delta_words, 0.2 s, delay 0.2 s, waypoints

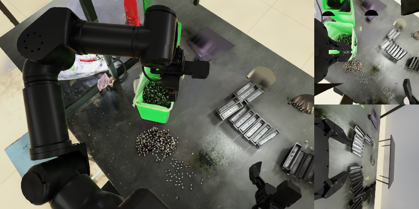R 439 840 60, 48 58 66, 82 -2 -57, 108. L 63 741 320, 11 99 -2, -17 0 -99, 9. Camera 991, 0 93 36, 100 0 0

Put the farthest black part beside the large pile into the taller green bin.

L left 67 down 42 away 67 tipleft 1 close 9
